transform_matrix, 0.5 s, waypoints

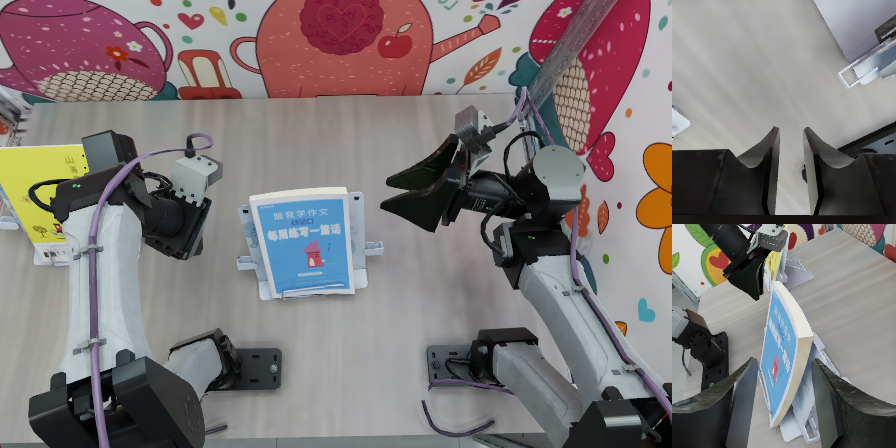R 232 -55 253, 24 97 1, 91 -23 -34, 44. L 198 270 132, 24 -24 -94, -49 -86 9, 20. Camera -23 28 810, 35 0 -94, -2 -100 -1
right matrix: 0.325 0.913 0.245 0.232 -0.093 -0.227 0.970 -0.055 0.941 -0.338 0.012 0.253; gripper: 0.044
left matrix: 0.834 -0.494 0.245 0.198 -0.442 -0.864 -0.238 0.270 0.329 0.091 -0.940 0.132; gripper: 0.020

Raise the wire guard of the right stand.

right matrix: 0.353 0.888 0.294 0.241 -0.106 -0.274 0.956 -0.057 0.929 -0.369 -0.002 0.246
left matrix: 0.834 -0.495 0.245 0.198 -0.442 -0.864 -0.239 0.270 0.330 0.091 -0.940 0.132
